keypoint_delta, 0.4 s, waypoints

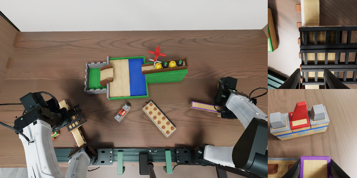R 479 731 143, 69 71 -14, -21 0 -98, 31. L -325 674 97, -10 99 14, 85 1 52, 29. Camera 806, -2 94 34, 100 2 0

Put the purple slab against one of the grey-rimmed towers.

R500503499499499486504499512 L500500500496500497504500502
